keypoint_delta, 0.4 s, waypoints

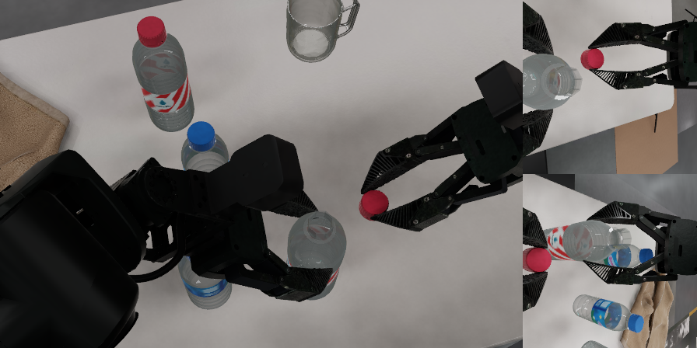R 124 693 278, -76 61 -21, -27 -2 96, 30. L 64 692 230, 69 71 13, 18 0 -98, 60. Camera 824, 0 91 41, 100 0 0

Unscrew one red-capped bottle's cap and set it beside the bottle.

R510553465482500551507502534 L500500500499500508502500492
